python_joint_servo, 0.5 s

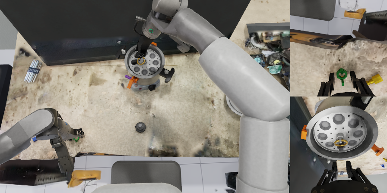R joints 112 2 -124 -43 -111 -32 -69, 555 27 197, 4 35 -94, -100 8 -2, 21. L joints -114 78 131 -127 15 -26 -72, 277 281 16, 0 0 -100, -23 97 0, 36. Camera 146 0 849, 34 0 -94, 0 -100 0
right.servo_j([1.962, 0.031, -2.170, -0.750, -1.931, -0.558, -1.202])
right.gripper.move(0.021)
left.servo_j([-1.991, 1.357, 2.278, -2.223, 0.261, -0.450, -1.262])
left.gripper.move(0.036)

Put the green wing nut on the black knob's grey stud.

left.servo_j([-1.985, 1.352, 2.281, -2.218, 0.267, -0.448, -1.253])
left.gripper.move(0.030)
